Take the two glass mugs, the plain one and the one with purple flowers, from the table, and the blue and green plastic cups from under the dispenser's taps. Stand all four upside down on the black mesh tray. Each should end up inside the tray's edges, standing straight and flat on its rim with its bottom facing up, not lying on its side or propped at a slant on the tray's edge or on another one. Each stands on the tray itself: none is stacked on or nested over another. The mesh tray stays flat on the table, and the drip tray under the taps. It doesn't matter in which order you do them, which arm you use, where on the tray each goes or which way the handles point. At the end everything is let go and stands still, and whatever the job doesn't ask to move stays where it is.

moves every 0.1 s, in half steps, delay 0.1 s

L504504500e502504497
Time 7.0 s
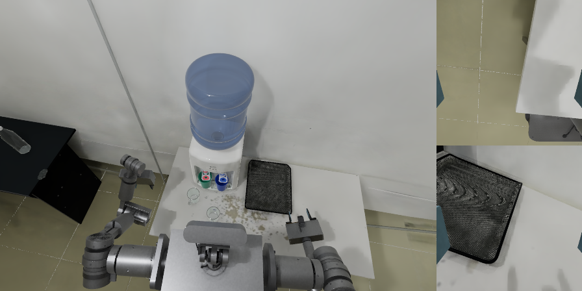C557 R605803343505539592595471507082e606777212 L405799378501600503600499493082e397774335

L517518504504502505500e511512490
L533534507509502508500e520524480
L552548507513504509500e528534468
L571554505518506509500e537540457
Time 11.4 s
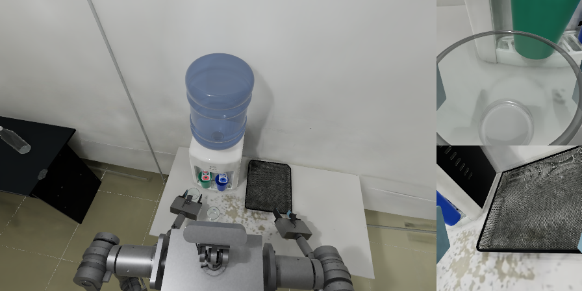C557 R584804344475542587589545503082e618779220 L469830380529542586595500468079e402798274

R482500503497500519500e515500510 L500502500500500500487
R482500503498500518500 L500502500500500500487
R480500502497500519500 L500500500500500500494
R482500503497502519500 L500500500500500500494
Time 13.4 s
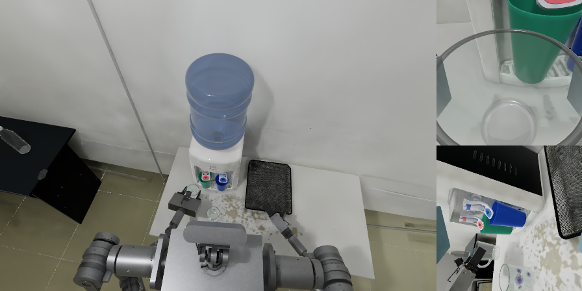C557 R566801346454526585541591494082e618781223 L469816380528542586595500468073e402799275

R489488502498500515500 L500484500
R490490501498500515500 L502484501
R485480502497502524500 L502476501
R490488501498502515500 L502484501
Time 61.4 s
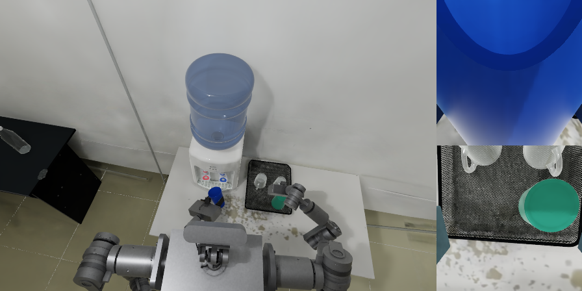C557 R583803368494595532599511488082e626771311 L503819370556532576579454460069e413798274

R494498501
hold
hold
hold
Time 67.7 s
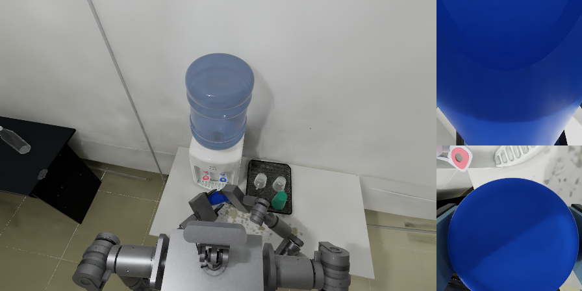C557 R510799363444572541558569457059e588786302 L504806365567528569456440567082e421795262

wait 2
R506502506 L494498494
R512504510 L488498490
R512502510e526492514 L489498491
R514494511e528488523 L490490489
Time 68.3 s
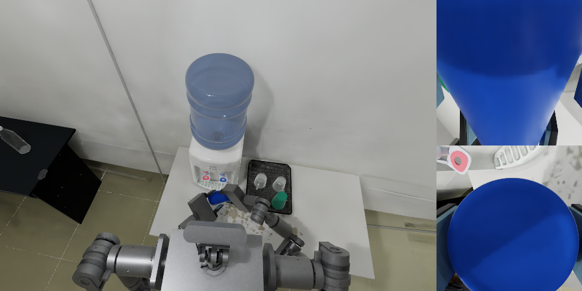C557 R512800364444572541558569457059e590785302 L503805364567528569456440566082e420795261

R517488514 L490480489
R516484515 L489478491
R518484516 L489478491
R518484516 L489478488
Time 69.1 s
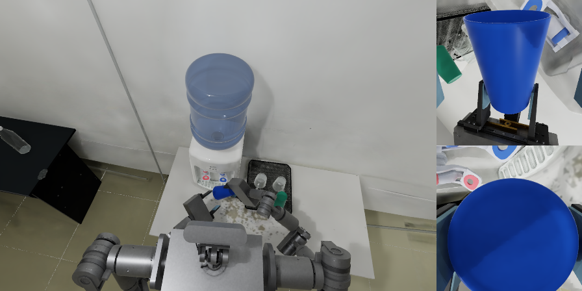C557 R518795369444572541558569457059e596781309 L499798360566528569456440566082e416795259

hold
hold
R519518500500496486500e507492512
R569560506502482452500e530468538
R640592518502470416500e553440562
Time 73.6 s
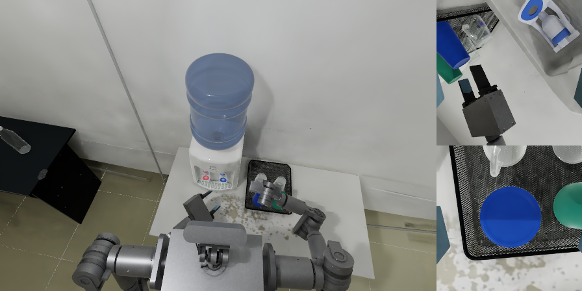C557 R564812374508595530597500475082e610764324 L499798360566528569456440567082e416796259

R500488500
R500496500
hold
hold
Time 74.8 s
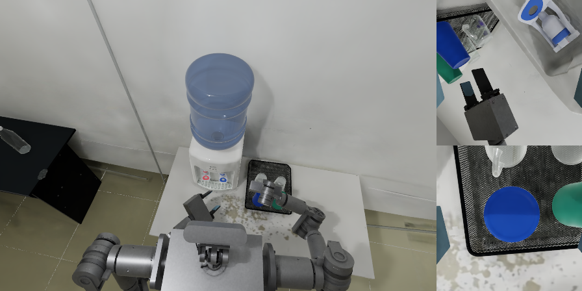C557 R564810374508595530597500475082e610764324 L499798360566528569456440567082e416796259

hold
hold
hold
hold
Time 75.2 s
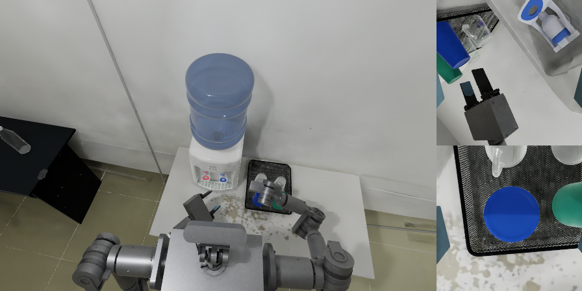C557 R564810374508595530597500475082e610764324 L499798360566528569456440567082e416796259

done
